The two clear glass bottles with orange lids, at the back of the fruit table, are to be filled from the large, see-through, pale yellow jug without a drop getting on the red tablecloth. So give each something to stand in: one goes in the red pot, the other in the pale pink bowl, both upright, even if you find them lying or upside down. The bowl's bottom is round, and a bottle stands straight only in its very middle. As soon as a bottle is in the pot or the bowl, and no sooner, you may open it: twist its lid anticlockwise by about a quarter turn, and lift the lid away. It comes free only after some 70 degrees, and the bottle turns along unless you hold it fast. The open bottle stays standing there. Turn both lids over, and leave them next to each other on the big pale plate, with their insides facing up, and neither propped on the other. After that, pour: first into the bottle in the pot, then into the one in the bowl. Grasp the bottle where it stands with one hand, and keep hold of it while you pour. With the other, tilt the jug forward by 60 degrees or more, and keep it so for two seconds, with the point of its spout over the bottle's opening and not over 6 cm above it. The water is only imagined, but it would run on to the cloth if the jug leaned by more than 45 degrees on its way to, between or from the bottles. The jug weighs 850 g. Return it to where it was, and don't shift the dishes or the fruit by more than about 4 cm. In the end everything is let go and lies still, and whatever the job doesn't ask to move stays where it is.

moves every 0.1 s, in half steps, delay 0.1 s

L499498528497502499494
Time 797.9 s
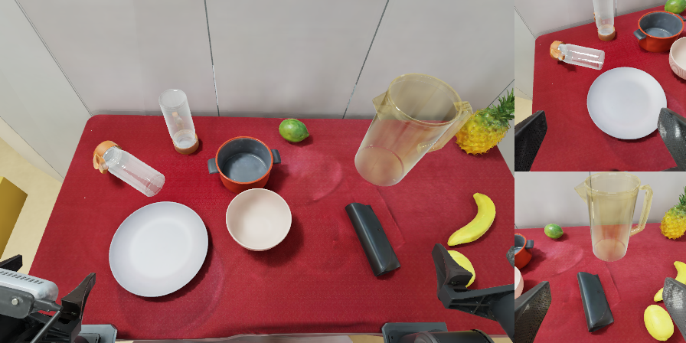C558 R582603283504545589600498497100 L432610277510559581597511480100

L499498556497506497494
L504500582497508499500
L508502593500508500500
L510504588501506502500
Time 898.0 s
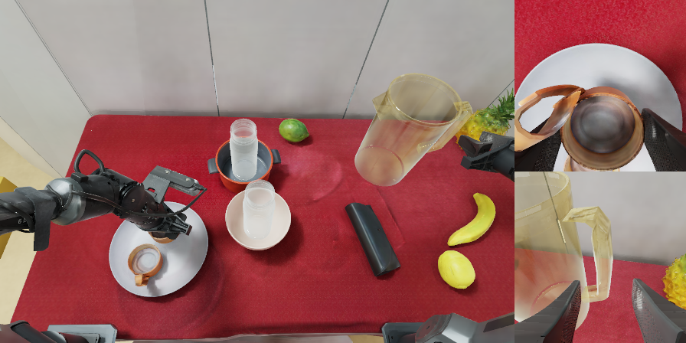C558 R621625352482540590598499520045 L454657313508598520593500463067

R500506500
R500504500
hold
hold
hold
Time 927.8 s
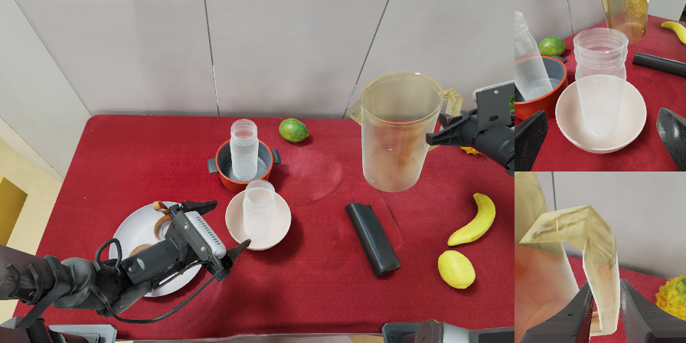C558 R608619361498550587596477515022 L492637306571537560565499424098

R543496531517504560490
R532488529519506557490
R523492523516508551490
R518498521516508545490
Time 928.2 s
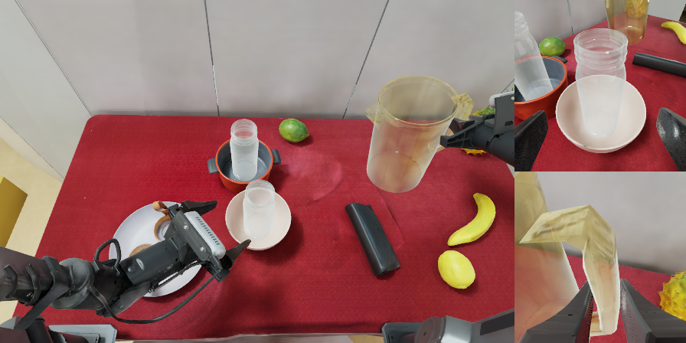C558 R616625364490549586597487518022 L492637306571537560565499424098

R509506520515508541490
R505516515514512538490
R502520510510514535490
R499522509509514531490
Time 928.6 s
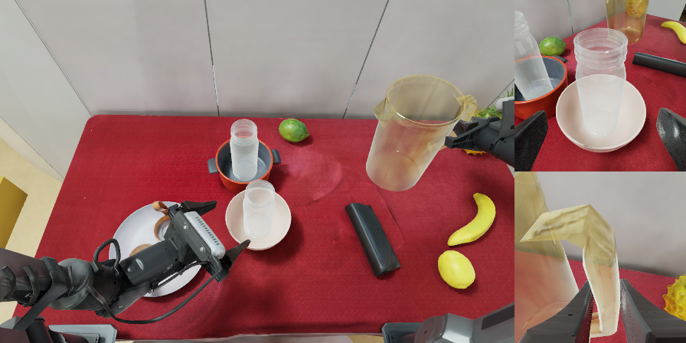C558 R619627366485545588598493520022 L492637306571537560565499424098

R498522505506514530490
R494522502504514528490
R496522499501514527490
R495524498501512525490
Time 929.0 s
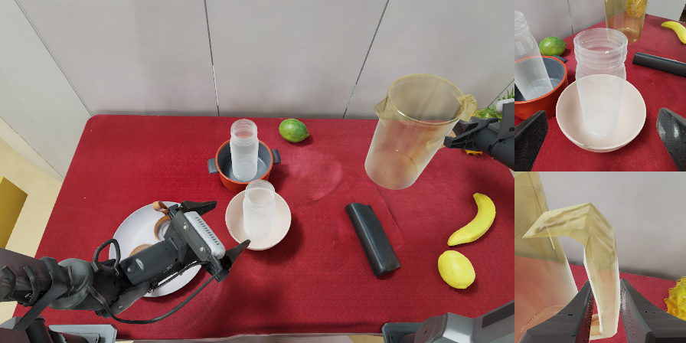C558 R620628366485542589598494519022 L492637306571537560565499424098

R494526496498512524490
R492528496498512524490
R494530496497512522490
R494532494496512523490
R492532495496512523529
R494532496496512523529
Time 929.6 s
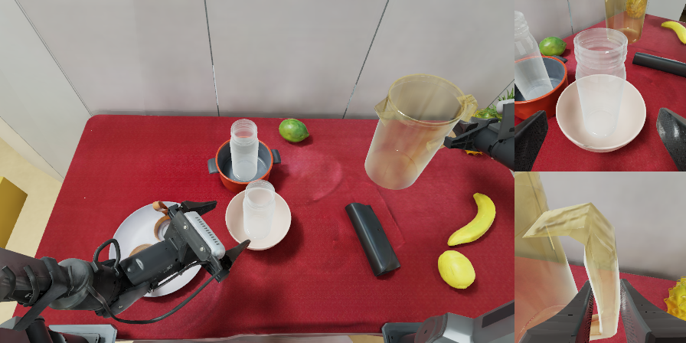C558 R620628366485542590598494519024 L492637306571537560565499424098

R494532496496512525523
R490530495497512527505
R488530496497512527500
R490526497496512525500
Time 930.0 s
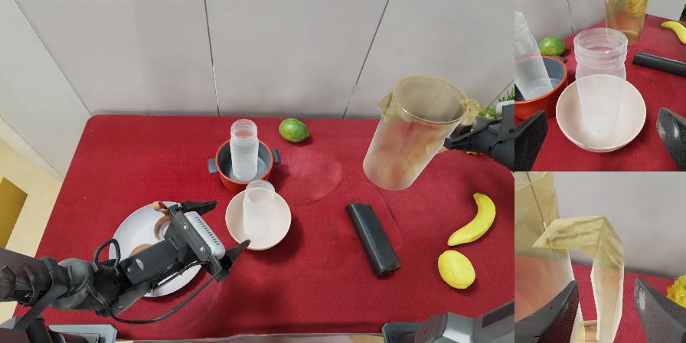C558 R620629366486542589598494518049 L492637306571537560565499424098

R492516501499508520500
R494504502500506511500
R496500501
R499494492
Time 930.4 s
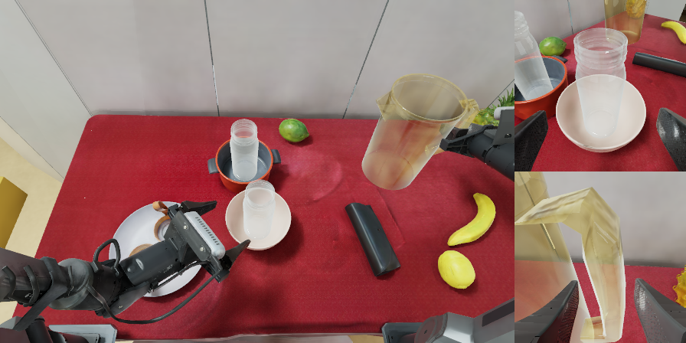C558 R619632366486542589599504514049 L492637306571537560565499424098

R502488482
R506482470
R509474461501502497500
R511470471
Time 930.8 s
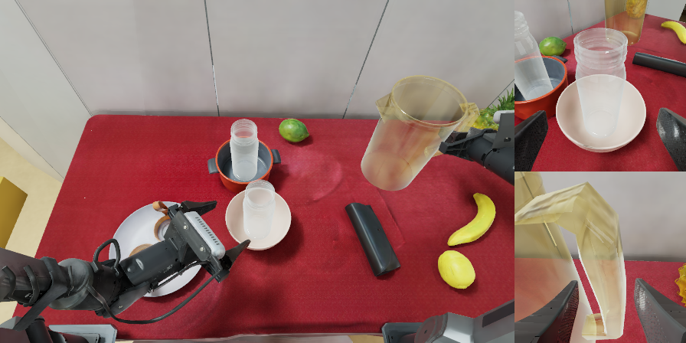C558 R619633363486544589599505513049 L492637306571537560565499424098

R508464474506504498500
R506464476507504495500
R506466475507504495500
R506468476505504496500
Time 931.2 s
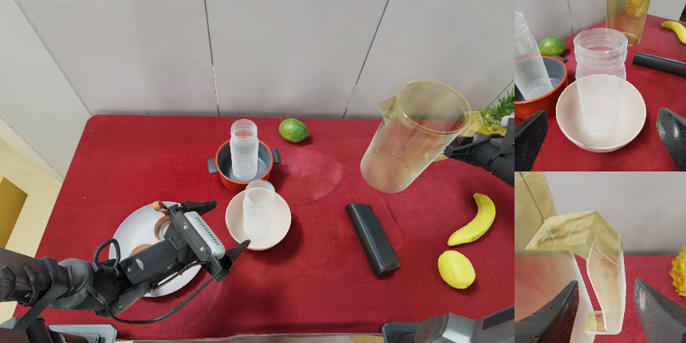C558 R620631359489544589599507509049 L492637306571537560565499424098

R508470480504502494500
R510470480504504494500
R511474479504506494500
R511474479504506494500
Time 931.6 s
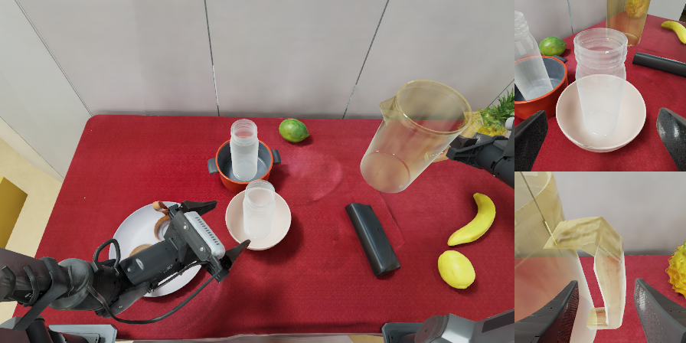C558 R619629356490543590599506508049 L492637306571537560565499424098

R513478483503506497500
R515480488502504495500
R514482491502504495500
R512482493504502494500
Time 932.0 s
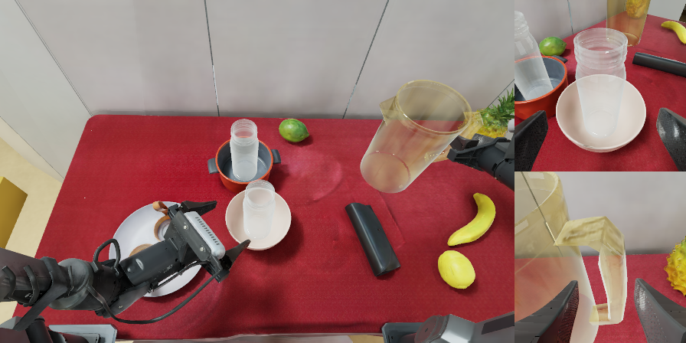C558 R619628354491543590600507507049 L492637306571537560565499424098

R512484493502502495500
R512484493502502495500
R513486495
R511492496
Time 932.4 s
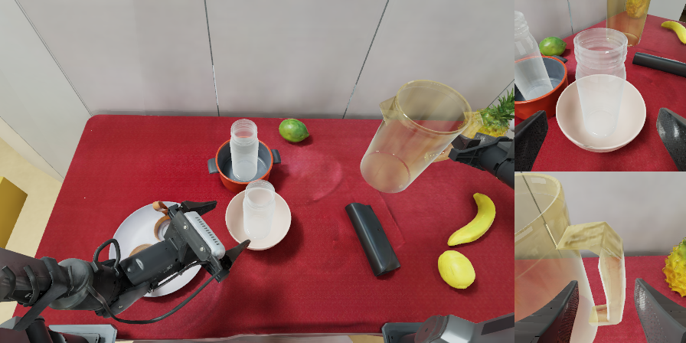C558 R619627354492542590600506506049 L492637306571537560565499424098

R508496497
R504498499
hold
hold
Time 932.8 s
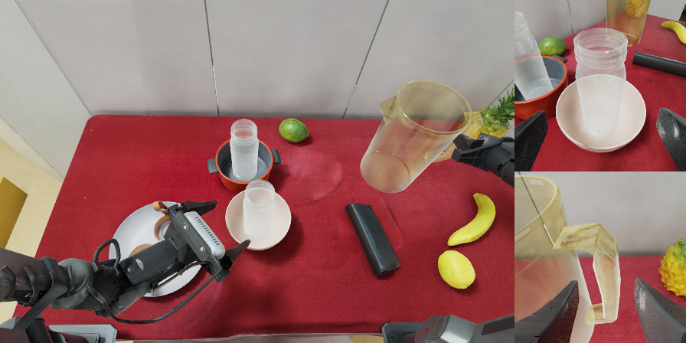C558 R620627353493542590600505506049 L492637306571537560565499424098

hold
R502502510501498497493
R502506518503496497493
R503512525504496494500
R501520527502494495500
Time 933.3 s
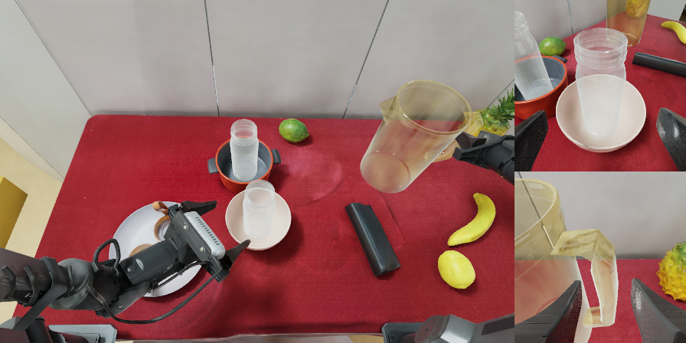C558 R621626355493541591600503507043 L492637306571537560565499424098

R501520525503496497500
R500518523501496497500
R499516520
R497514516500498500500
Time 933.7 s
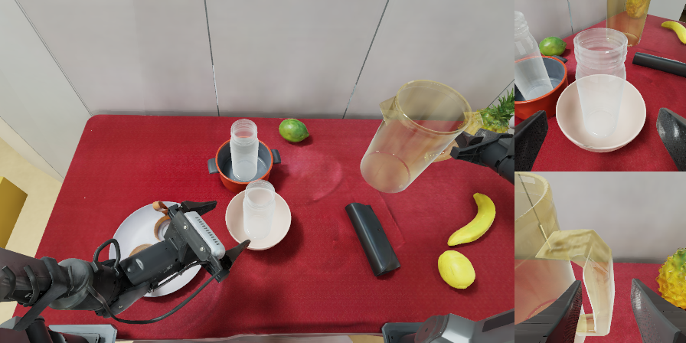C558 R622628358492540591600499509043 L492637306571537560565499424098

R497512510
R498510507
R498510505500500500460
R498510505501500502460
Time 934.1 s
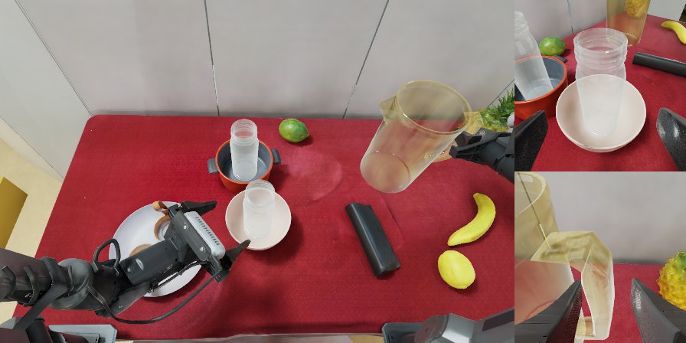C558 R622628359492540591600499510036 L492637306571537560565499424098

R498510505501500502472
R501510502499500503478
R501510502498500501478
R500510500498500501478
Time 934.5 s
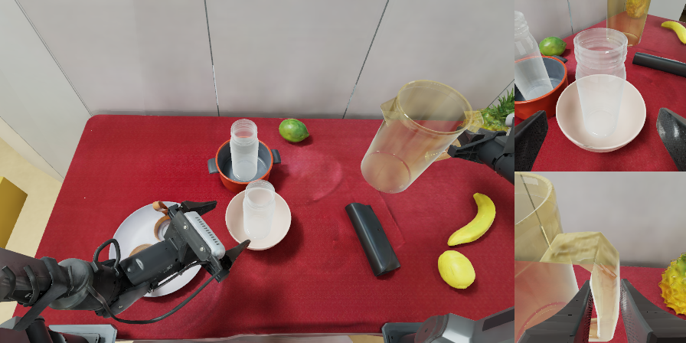C558 R621628359491539592599499510023 L492637306571537560565499424098

R500510500
R499510498
R499508498
R501508497
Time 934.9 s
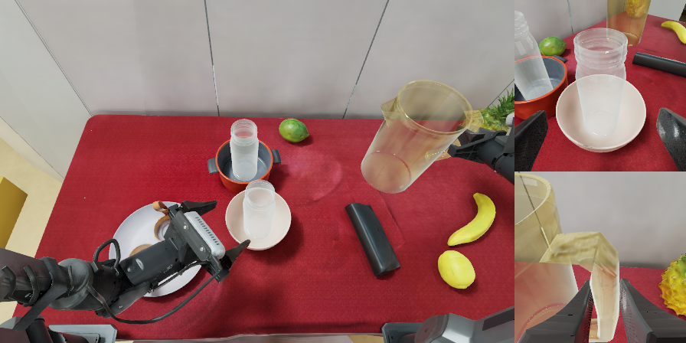C558 R621628360491539592599499510023 L492637306571537560565499424098

R499498498
R500488500
R500478500499500503490
R500466500
R498460501
R496456501505500502490
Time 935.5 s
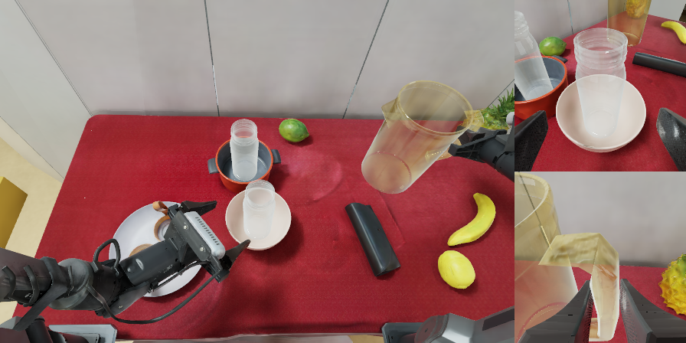C558 R621628360490541591599499511023 L492637306571537560565499424098

R493458511507498502490
R488458519507496502490
R487458524508494504490
R487458528508494504490
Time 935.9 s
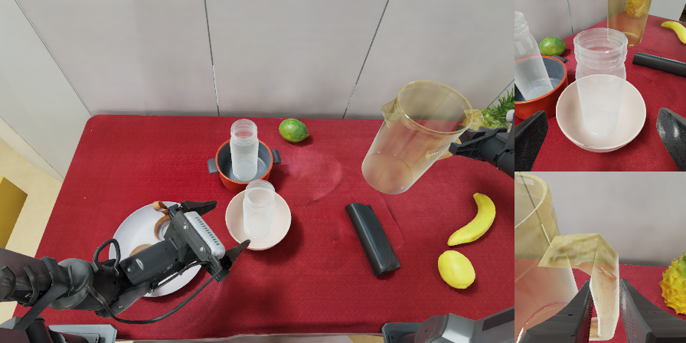C558 R621627360490542590599499512022 L492637306571537560565499424098

R485460529510494505490
R482460528510494503490
R483462523510494503490
R483462523510492503490
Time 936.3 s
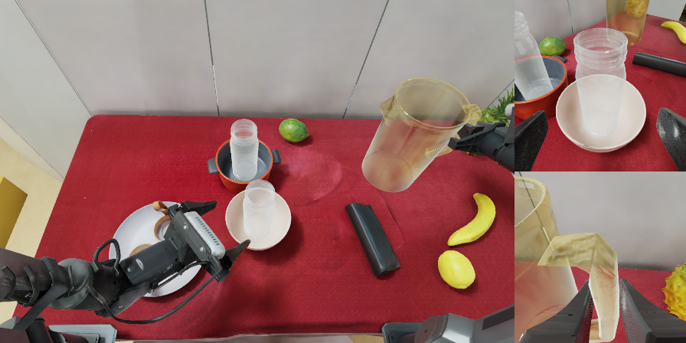C558 R621627363488542590599500514022 L492637306571537560565499424098

R482464526508492504490
R482464521508494504490
R483464517510494503490
R485464512510496503490
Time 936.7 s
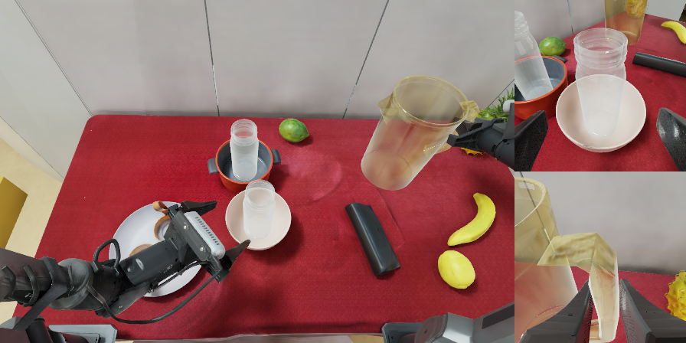C558 R620627365486542590599500515022 L492637306571537560565499424098

R484464510510496503490
R484464510510496503490
R484464510510496503490
R486466509508496504490
R488468507508498504490
R491472505506498504490
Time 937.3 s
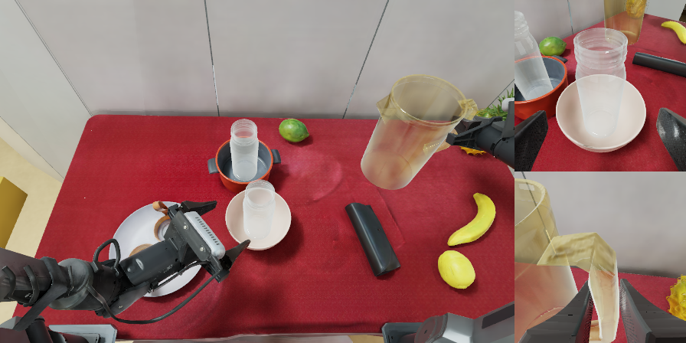C558 R620626366485542590599499516022 L492637306571537560565499424098

R494476502506498504490
R496478501506500504490
R498480501506500504490
R500480500
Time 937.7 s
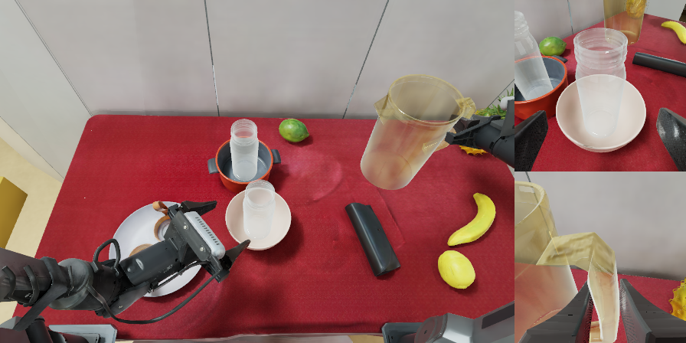C558 R619625367484541590598499518022 L492637306571537560565499424098

R500482500
R503484501
R503486501
R503490503
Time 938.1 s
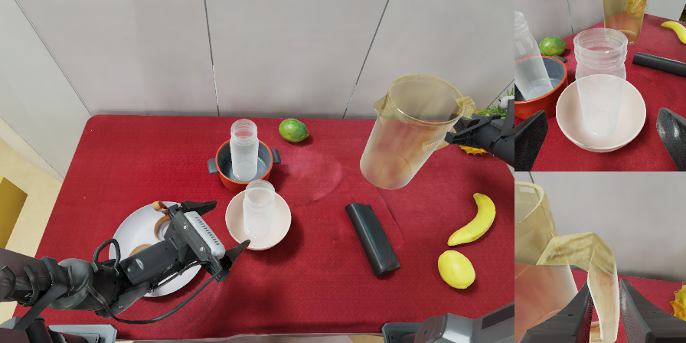C558 R618624366483540590598499519022 L492637306571537560565499424098

R503492503
R505496502
R505496502
R503496501
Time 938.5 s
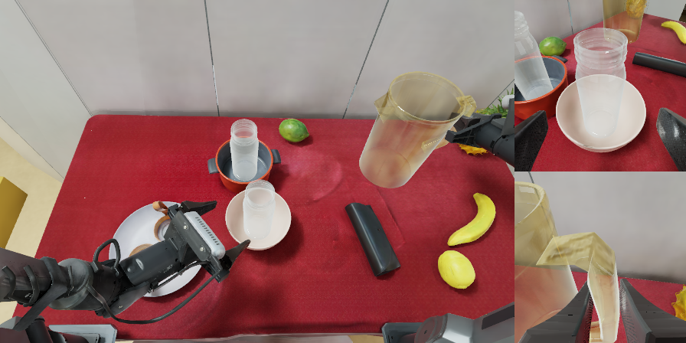C558 R618624367483540590598500518022 L492637306571537560565499424098

hold
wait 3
R502506499501504502490
R502514499501510504490
R501520497501510504490
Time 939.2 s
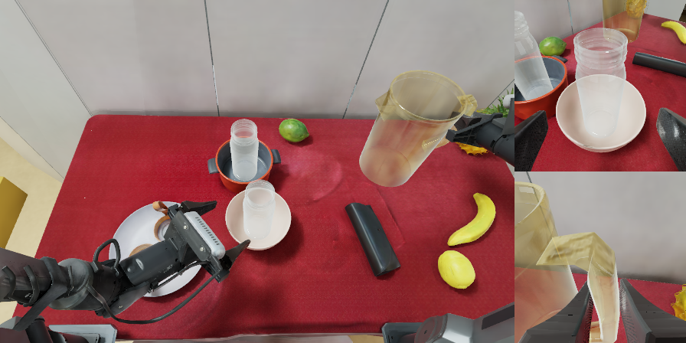C558 R618623367484538591599501517022 L492637306571537560565499424098

R502526495499510504490
R501528496499508503490
R497530497
R495532498
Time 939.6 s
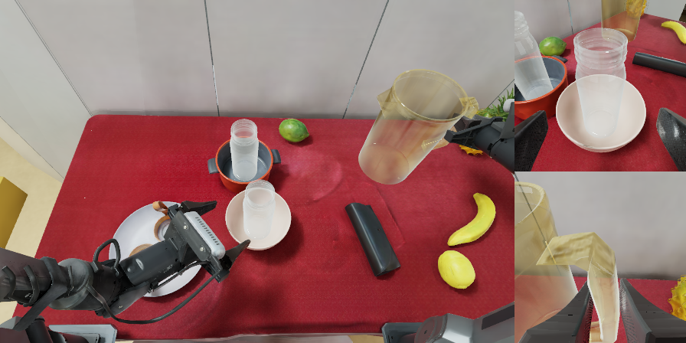C558 R619625366489536593599503510022 L492637306571537560565499424098

R493532498
R493530498
R491526499
R491522499
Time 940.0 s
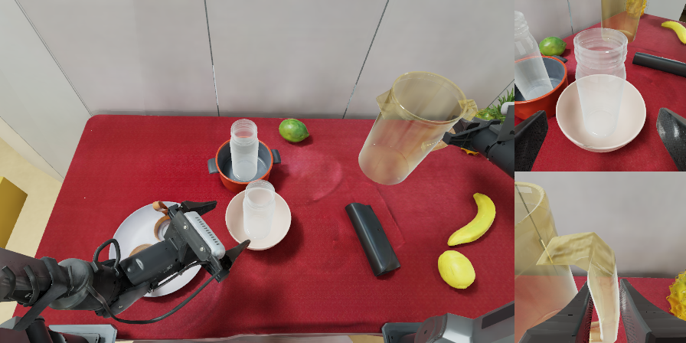C558 R620626366491536593600503509022 L492637306571537560565499424098

R490520497
R490520497
R491518499
R493512498
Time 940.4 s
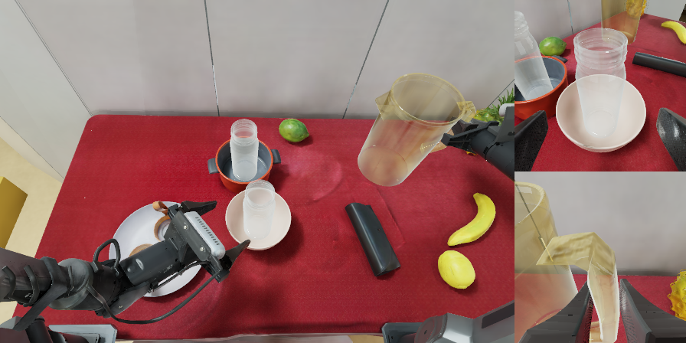C558 R620627366490537593600503509022 L492637306571537560565499424098

R493510498497498499519
R493510498497498499519
R496510499497498499515
R504528494490498489500
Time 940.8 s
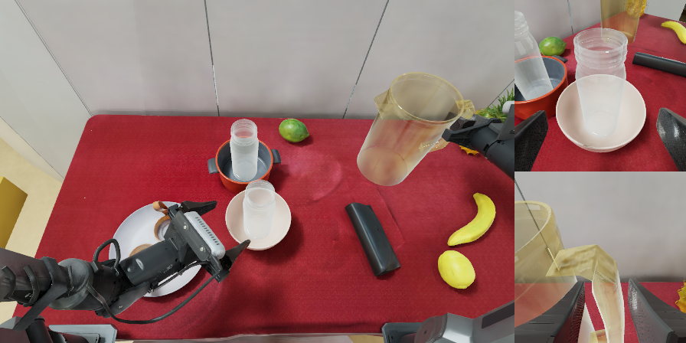C558 R618624367488532594599509510038 L492637306571537560565499424098

R507534491487500488500
R507534491487500488500
R505530492490500489500
R504524494493500492500
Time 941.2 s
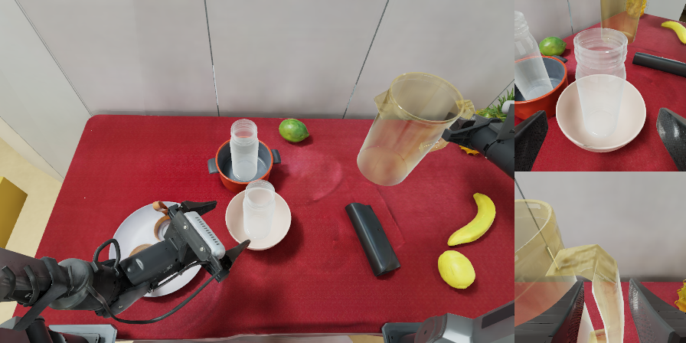C558 R618625367489534594599507510039 L492637306571537560565499424098

R501518496494500496500
R499514496
R497512497
R497508499
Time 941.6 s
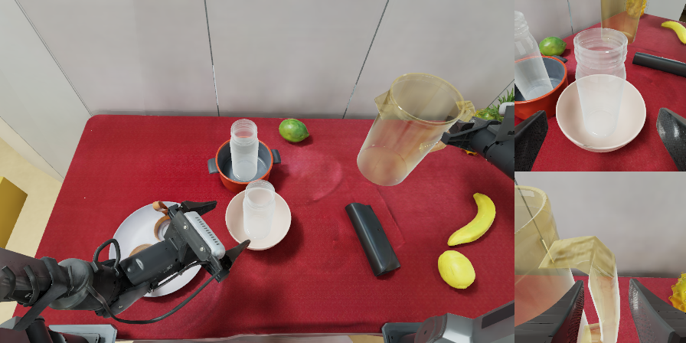C558 R619627366490536593600503509039 L492637306571537560565499424098

R498504501
hold
hold
hold
hold
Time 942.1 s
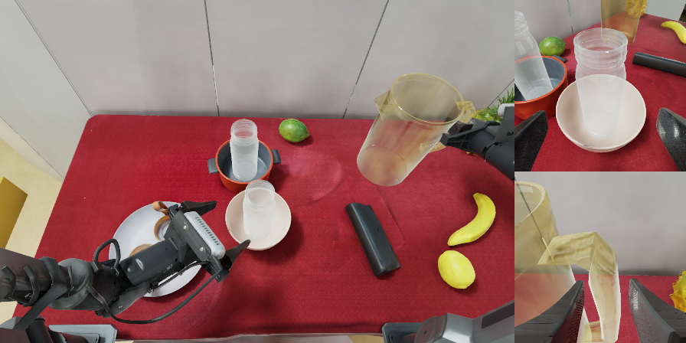C558 R619628366490537592600504509039 L492637306571537560565499424098

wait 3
R500494489
R503490478
R505484462
R509474454
R512470464
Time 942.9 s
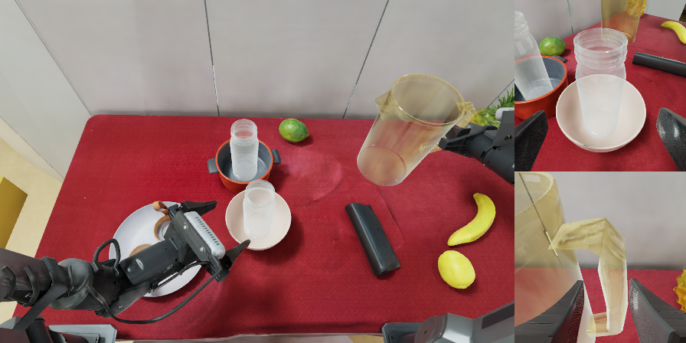C558 R618629363488539591599505511039 L492637306571537560565499424098

R513470466
R511472466
R513472466
R513474470
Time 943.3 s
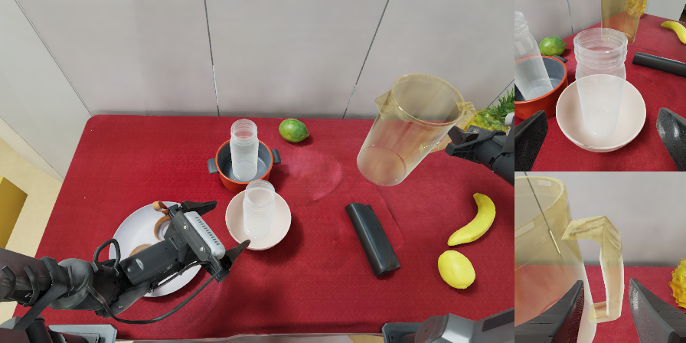C558 R618627358488538592599505511039 L492637306571537560565499424098

R512476474
R510478475
R510478475
R510478475
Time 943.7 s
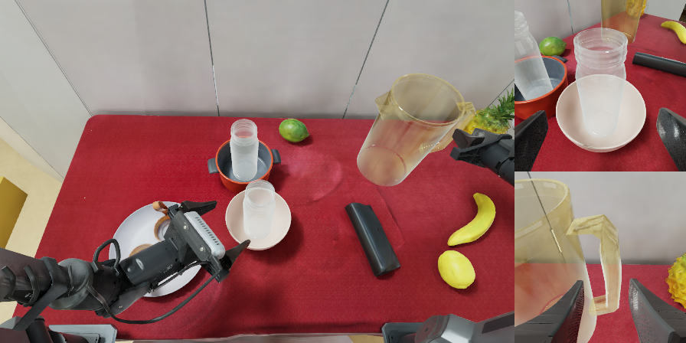C558 R619625355488538592599505511039 L492637306571537560565499424098

R510478480
R509480484
R509482488
R509484490
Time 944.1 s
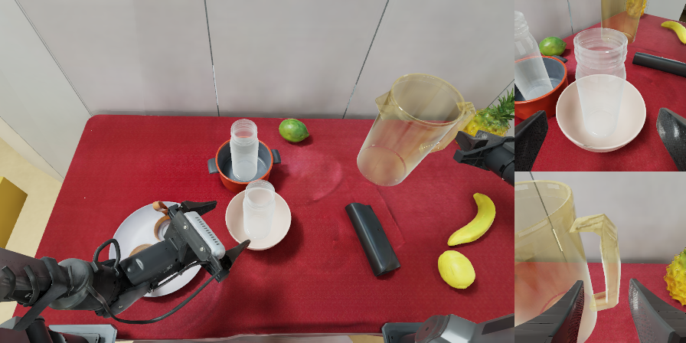C558 R619624353488538592599505511039 L492637306571537560565499424098

R510484492
R508484493
R506486494
R503492497
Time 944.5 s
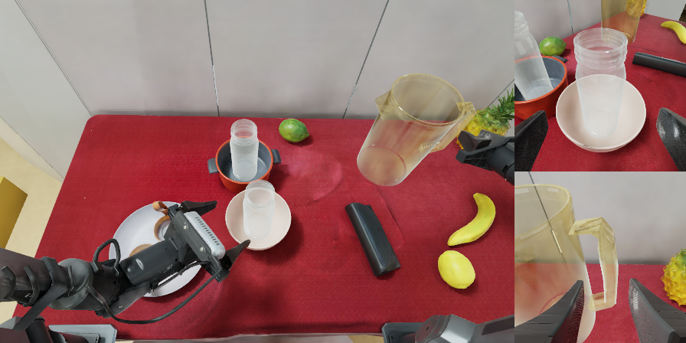C558 R620623353489537592599504510039 L492637306571537560565499424098

R501498497
hold
hold
hold
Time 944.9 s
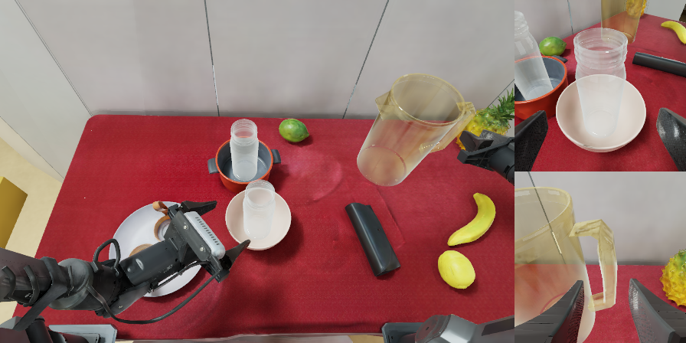C558 R620623352489537592599504510039 L492637306571537560565499424098

hold
hold
hold
hold
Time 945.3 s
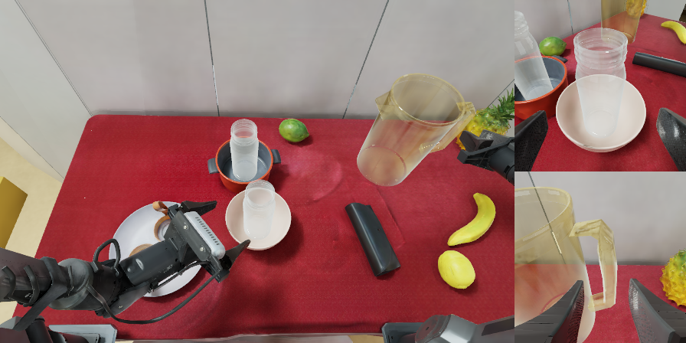C558 R620623352489537592599504510039 L492637306571537560565499424098

hold
hold
hold
hold
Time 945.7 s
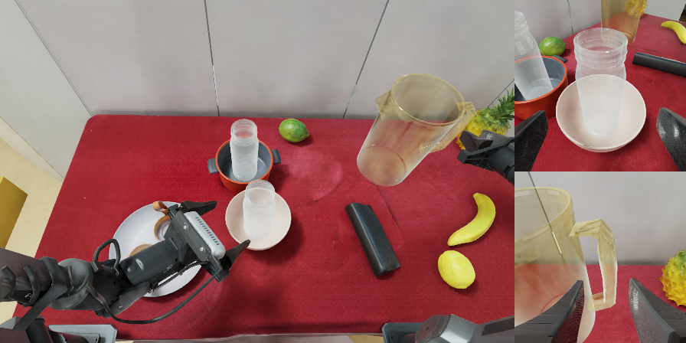C558 R620623352489537592599504510039 L492637306571537560565499424098

hold
hold
hold
hold
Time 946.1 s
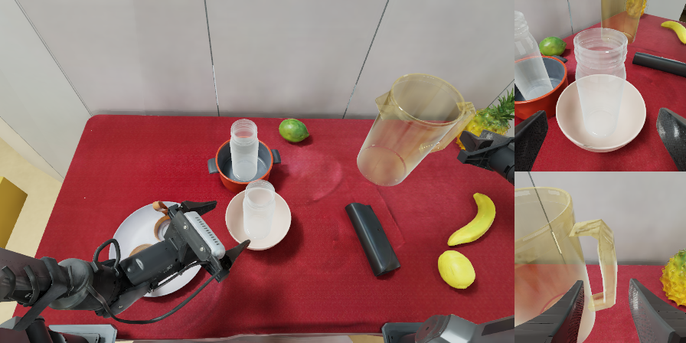C558 R620623352489537592599504510039 L492637306571537560565499424098

done
